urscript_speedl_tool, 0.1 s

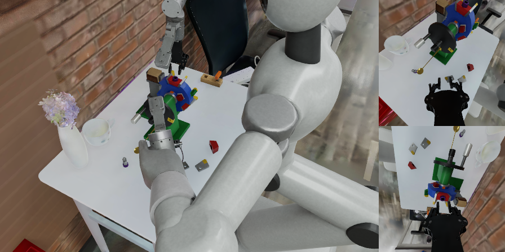R -53 717 934, -4 100 4, -97 -4 22, 27. L -78 833 683, -5 75 66, 97 -11 20, 27. Camera 983, 0 73 68, 100 0 0

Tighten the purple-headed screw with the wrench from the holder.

speedl(in_tool([-0.112, -0.100, -0.003, 0.04, -0.12, 0.09]), a=5) # right
rq_move(124) # right
speedl(in_tool([0.000, 0.000, 0.000, 0.00, 0.00, 0.00]), a=5) # left
rq_move(157) # left
